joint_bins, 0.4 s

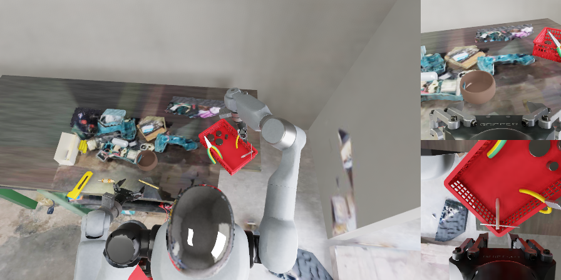R joints 42 85 -115 57 44 -32 -76, 573 -191 184, -11 -30 -95, 99 -2 -11, 32. L joints 128 -73 -75 -137 -28 31 30, 306 343 170, 80 -19 -56, -25 -97 -2, 102. Camera -96 -12 1297, 51 1 -86, 6 -100 3

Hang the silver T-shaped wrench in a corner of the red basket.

done
